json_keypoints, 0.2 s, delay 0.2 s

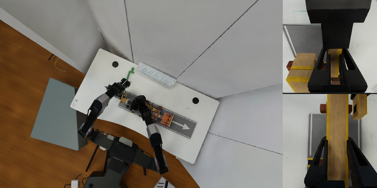R 353 108 128, 0 70 -71, 100 1 1, 31. L 398 209 92, -1 0 -100, 100 1 -1, 16. Camera 330 -4 1430, 10 4 -99, 41 -91 0
{"right": {"points": [353.7, 23.3, 213.0, 327.8, 107.2, 127.3, 379.1, 107.8, 127.7]}, "left": {"points": [398.7, 209.4, 212.5, 415.4, 208.9, 92.3, 379.7, 208.6, 92.7]}}

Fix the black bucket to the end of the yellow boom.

{"right": {"points": [353.8, 23.4, 213.1, 343.4, 107.4, 127.5, 363.4, 107.6, 127.6]}, "left": {"points": [391.4, 205.8, 216.4, 402.3, 205.6, 96.4, 382.3, 205.6, 96.3]}}
